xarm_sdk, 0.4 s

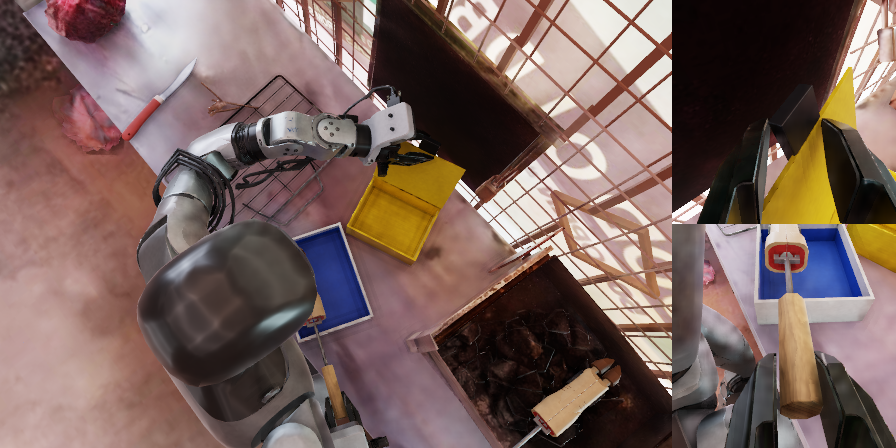R 43 -135 100, 32 82 -47, 93 -37 -2, 18. L 392 74 154, 76 -54 -37, -59 -81 -3, 29. Camera 89 -77 867, 16 20 -97, 78 -63 0
right.set_servo_cartesian([43.2, -135.4, 99.7, -177.7, -61.8, 66.2])
right.set_gripper_position(186)
left.set_servo_cartesian([392.2, 74.0, 154.3, -175.9, -68.3, -39.8])
left.set_gripper_position(296)

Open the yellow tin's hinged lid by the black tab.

right.set_servo_cartesian([43.2, -135.3, 99.8, -177.5, -61.9, 66.0])
right.set_gripper_position(0)
left.set_servo_cartesian([393.2, 73.6, 159.1, -176.7, -69.1, -39.2])
left.set_gripper_position(285)
